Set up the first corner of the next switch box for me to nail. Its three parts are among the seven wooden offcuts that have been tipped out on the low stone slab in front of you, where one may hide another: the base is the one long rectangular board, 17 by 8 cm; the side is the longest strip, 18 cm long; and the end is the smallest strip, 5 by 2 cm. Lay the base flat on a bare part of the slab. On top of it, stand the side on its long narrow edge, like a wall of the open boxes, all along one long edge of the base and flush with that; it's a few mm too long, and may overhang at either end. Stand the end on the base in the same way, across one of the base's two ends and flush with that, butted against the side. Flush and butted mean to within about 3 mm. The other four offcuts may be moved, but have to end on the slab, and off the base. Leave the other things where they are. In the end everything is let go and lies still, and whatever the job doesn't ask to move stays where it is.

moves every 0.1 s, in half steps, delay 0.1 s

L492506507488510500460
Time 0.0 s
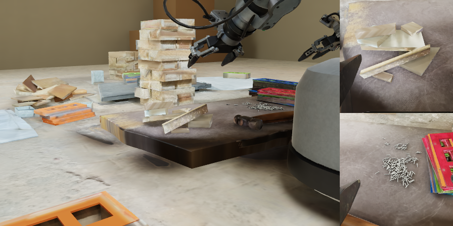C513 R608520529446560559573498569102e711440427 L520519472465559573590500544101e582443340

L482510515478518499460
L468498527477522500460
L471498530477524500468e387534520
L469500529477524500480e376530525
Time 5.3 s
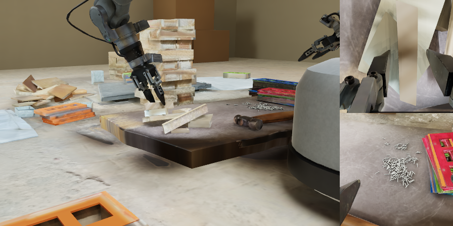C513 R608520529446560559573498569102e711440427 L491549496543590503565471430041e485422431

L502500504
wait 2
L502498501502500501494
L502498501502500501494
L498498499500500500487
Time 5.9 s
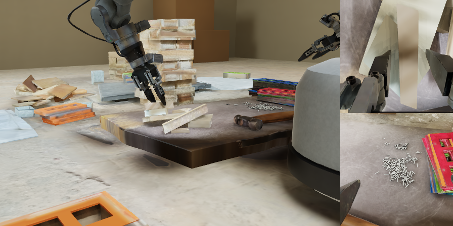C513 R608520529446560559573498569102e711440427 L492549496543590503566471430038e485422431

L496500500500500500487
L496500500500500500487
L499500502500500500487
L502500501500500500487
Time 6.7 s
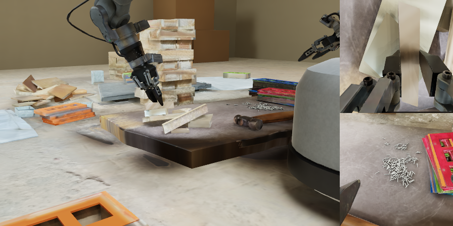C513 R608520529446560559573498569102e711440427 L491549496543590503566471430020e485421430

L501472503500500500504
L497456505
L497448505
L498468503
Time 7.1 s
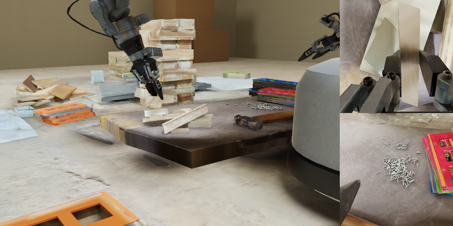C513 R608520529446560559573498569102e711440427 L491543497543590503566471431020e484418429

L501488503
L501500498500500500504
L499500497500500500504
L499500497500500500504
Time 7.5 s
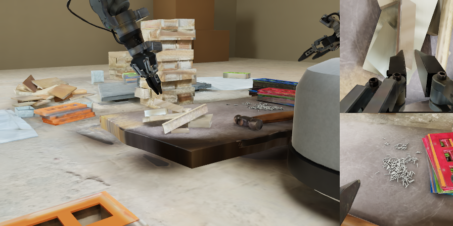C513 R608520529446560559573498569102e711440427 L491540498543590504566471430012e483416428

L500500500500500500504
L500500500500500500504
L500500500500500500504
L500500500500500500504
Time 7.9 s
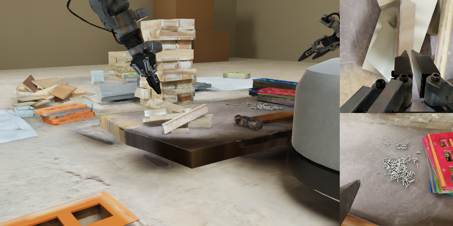C513 R608520529446560559573498569102e711440427 L491540497543590504566471430006e483416428

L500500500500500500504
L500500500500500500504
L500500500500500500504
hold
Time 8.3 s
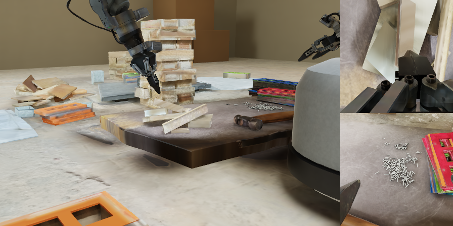C513 R608520529446560559573498569102e711440427 L491540497543590504566471430000e483416428

L509502505508508507540
L518502508516514512540
L520498505511510504531
L519498504509510505512
L512500507511510509500
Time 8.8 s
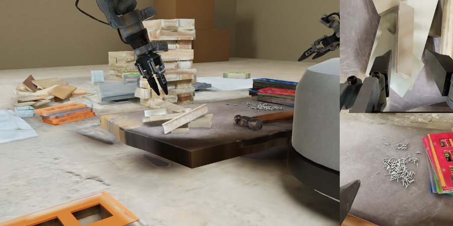C513 R608520529446560559573498569102e711440427 L493541498538592508562481424039e481415424

L520498505512512507500
L512498503507508504500
L510502503509506505500
L508506507512510507500
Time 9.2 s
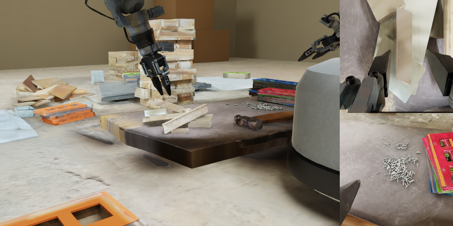C513 R608520529446560559573498569102e711440427 L495541499534593512558489419040e481413421

L515508502512512507500
L511506502507506504500
L507504495
hold
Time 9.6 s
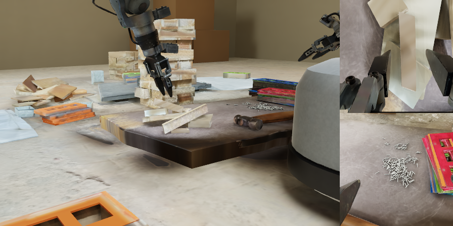C513 R608520529446560559573498569102e711440427 L497542500531594516553497415040e480413419

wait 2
L503514499
L504524500
L503526499499502502500
L502520501
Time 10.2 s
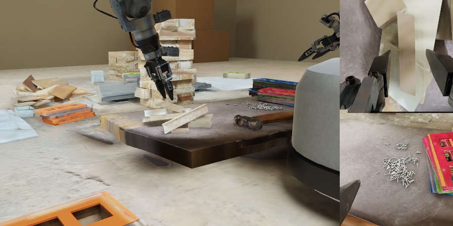C513 R608520529446560559573498569102e711440427 L497545500531594516553497415040e481415420

L501516503
L501516503
L499516502
L500516500
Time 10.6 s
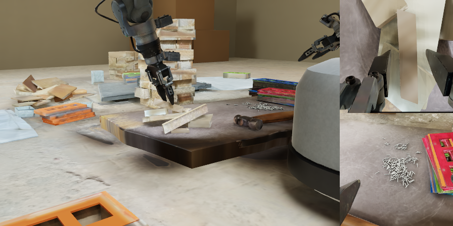C513 R608520529446560559573498569102e711440427 L498548500530594516553497415040e481416421

L500514500
L502508501
hold
hold
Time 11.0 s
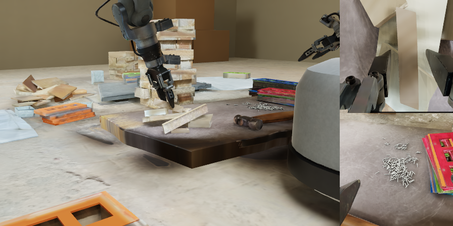C513 R608520529446560559573498569102e711440427 L498551500530594516553497415040e482418422

hold
L499500502502500501494
L499500502502500501494
L501500498500500500487
L501500498500500500487
L500500500500500500487
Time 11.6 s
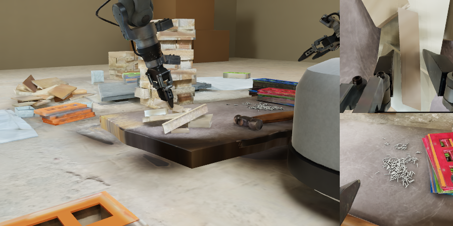C513 R608520529446560559573498569102e711440427 L498551501530594516553498415029e482418422

L500500500500500500487
L498500499500500500488
L498500499500500500489
L498500499500500500494
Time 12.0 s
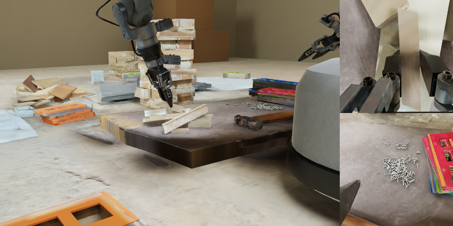C513 R608520529446560559573498569102e711440427 L498551501530594516553498415020e482418422

L500500500500500500494
L500486500500500500494
L502472501500500500504
L505456507
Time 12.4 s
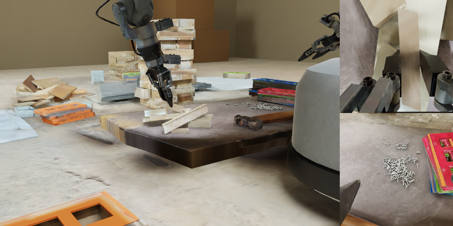C513 R609520529446560559573498569102e711440427 L498550500530594516553497415020e482417421

L507446511
L506464510
L504486509
L502496504
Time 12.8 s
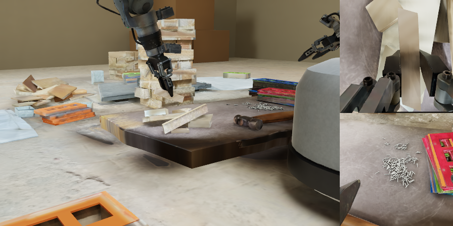C513 R609520529446560559573498569102e711440427 L499542501530594516553498415020e480413419

L502498504
L502498504
L501498503
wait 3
L505506531505492496500
L510514559510482492500
L506518561510482494500
L502520557508482493500
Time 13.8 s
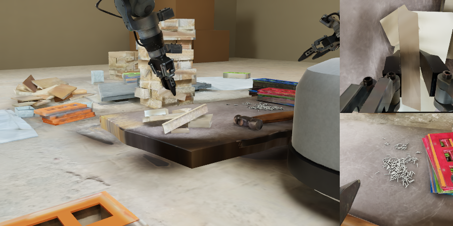C513 R609520529446560559573498569102e711440427 L501543509532592523559499419020e481416422

L504520565510478492500
L501520561508480493500
L501522558508482493500
L501522566511480493500
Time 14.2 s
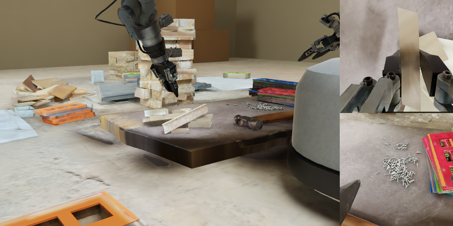C513 R609520529446560559573498569102e711440427 L503546522534588533569501428020e485423427

L501520558508480493500e524544514
L502522557508480493500e526546515
L502522564511478493500
L502522557510480492500
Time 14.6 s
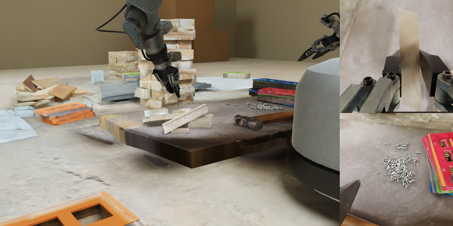C513 R609520529446560559573498569102e711440427 L504550536533583544579502438020e490431431

L499528541507482492500
L492532530507484495500
L493532519505488496500
L495526513504490498500
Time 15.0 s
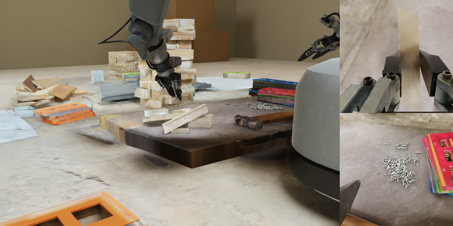C513 R609520529446560559573498569102e711440427 L506554545532578553585501447020e495437436

L495520513503490499500
L497518510501492498500
L498514508
L495514501
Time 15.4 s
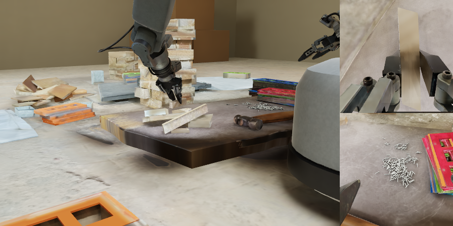C513 R609520529446560559573498569102e711440427 L506557548531577556587500452020e499441438

L495516497
L496520495
L498518496
L496512495
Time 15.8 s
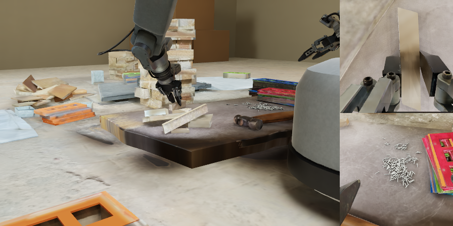C513 R609520529446560559573498569102e711440427 L505560548531577556588500452020e500442440

L496506495
L499504495
L499504495
L500504496
L498502496
L498502496
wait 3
L498500499500498500540
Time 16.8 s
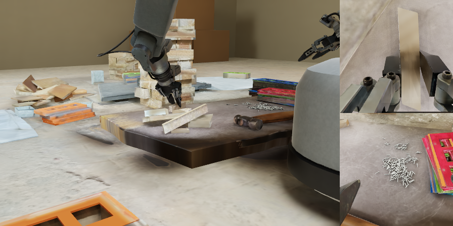C513 R609520529446560559573498569102e711440427 L505561548531577556588500452020e501443440

L498500499500498500540
L502498501503500499540
L502496504503500499522
L498482496500500500510
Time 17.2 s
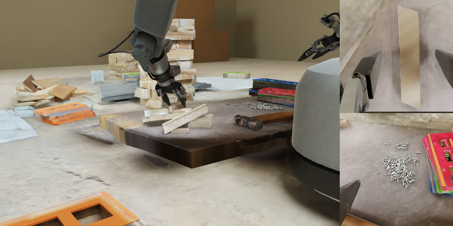C513 R609520529446560559573498569102e711440427 L505561548530577557588500452064e500442439

L495466493
L496452472489500498500
L502446448478500494500
L508452442478502494500
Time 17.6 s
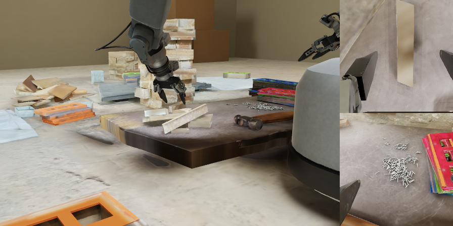C513 R609520529446560559573498569102e711440427 L503555541530581551589496454070e495438434

L509464441480502495500
L511476453484502495500
L506478457486502496500
L506480455483502497500
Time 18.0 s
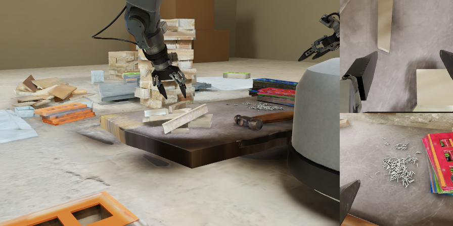C513 R609520529446560559573498569102e711440427 L504550529533586538588486455070e489431428

L504482458485500498500
L504486473492500498500e493492484
L507498476492502498500
L507508481490500497500
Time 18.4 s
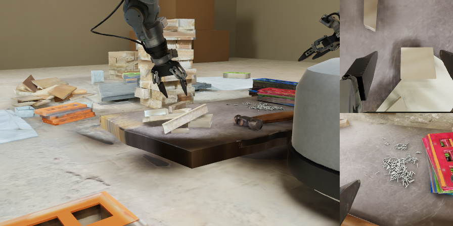C513 R609520529446560559573498569102e711440427 L504547521534589530588481457070e486428425

L507510483492500498500
L504508489494500499500
L504508489494500499500
L505508491494500499500
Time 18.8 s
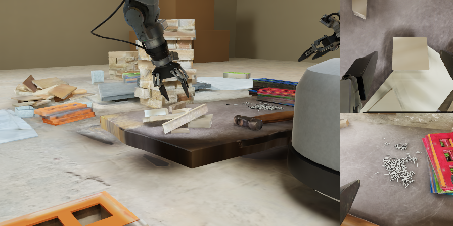C513 R609520529446560559573498569102e711440427 L505549517535590524588477459070e487428426

L503508490494500499500
L502506492
Le497488512
Le497488512
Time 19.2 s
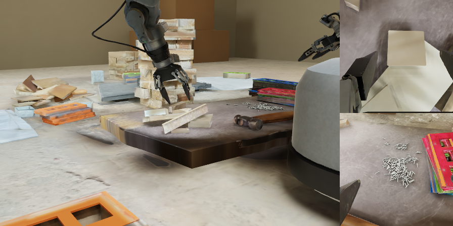C513 R609520529446560559573498569102e711440427 L507551515536591521588474460070e487428427

L495498504
L499498506
L500498504
hold
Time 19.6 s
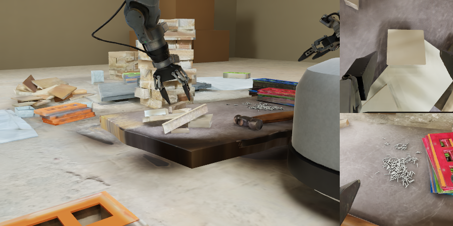C513 R609520529446560559573498569102e711440427 L506551515536591521588475459070e487427428

hold
L503512502
L505522503
L508526498
L504522493
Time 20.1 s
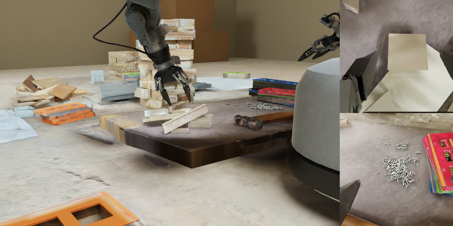C513 R609520529446560559573498569102e711440427 L507552516536591521588475459070e487428429

L503518495
L504518498
L506518497e505502515
L505518496e505502515
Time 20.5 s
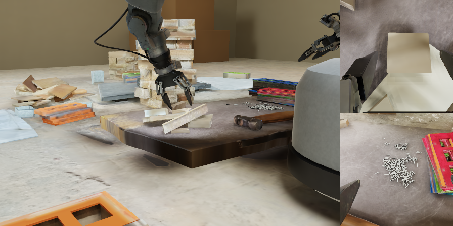C513 R609520529446560559573498569102e711440427 L508556516536591521588475459070e489430430

L498512496
L497504501
L498504499
hold
